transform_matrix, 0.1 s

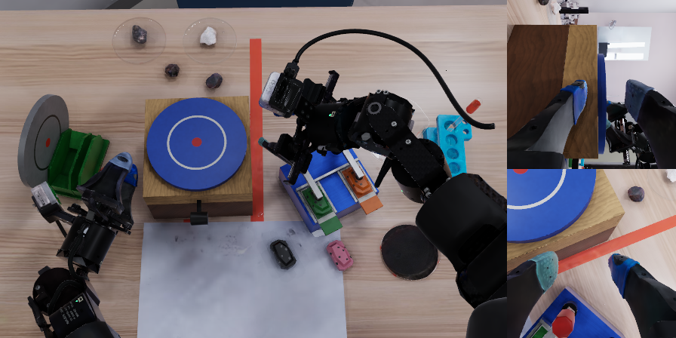R 399 -18 116, 32 63 -70, 92 -39 7, 44. L 351 179 111, 92 -38 0, -1 0 100, 31. Camera 29 10 901, 36 0 -93, -1 -100 0
right matrix: 0.231 0.918 0.323 0.399 0.668 -0.391 0.633 -0.018 0.707 0.069 -0.704 0.116; gripper: 0.044
left matrix: 0.384 -0.006 0.923 0.351 0.923 -0.002 -0.384 0.179 0.004 1.000 0.005 0.111; gripper: 0.031

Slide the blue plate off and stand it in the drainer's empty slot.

right matrix: 0.233 0.914 0.331 0.399 0.667 -0.398 0.630 -0.017 0.708 0.074 -0.702 0.117; gripper: 0.045
left matrix: 0.387 -0.007 0.922 0.351 0.922 0.000 -0.387 0.179 0.002 1.000 0.006 0.110; gripper: 0.030
